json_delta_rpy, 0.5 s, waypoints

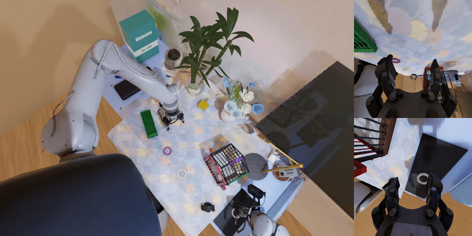R 466 -219 64, -3 30 -95, 58 -77 -26, 71. L 357 294 68, -2 -30 -95, 100 -6 0, 90. Camera 230 -11 1020, 15 33 -93, 91 -41 0

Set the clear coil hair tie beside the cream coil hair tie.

{"right": {"position": {"x": 4.3, "y": -20.0, "z": 2.1}, "rotation": {"roll": -27.6, "pitch": 12.9, "yaw": 8.8}}, "left": {"position": {"x": -128.3, "y": 163.8, "z": 3.4}, "rotation": {"roll": 4.2, "pitch": 0.1, "yaw": -1.5}}}
